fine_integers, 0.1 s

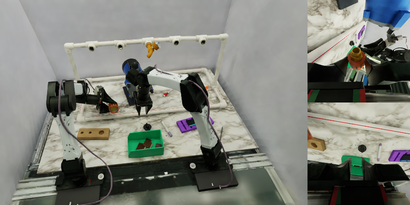R 295 -9 125, 20 11 -97, 14 -99 -8, 30. L 367 153 114, 8 -93 -36, 15 -34 93, 52. Camera -425 22 886, 71 -9 -70, -12 -99 0
29486,-868,12455,-30209,-2034,-3111,2969,36723,15350,11443,19241,1971,-232,5185

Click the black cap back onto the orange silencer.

27089,-2712,11018,-31018,-4018,-364,3022,36721,15353,11435,19241,1975,-235,1065
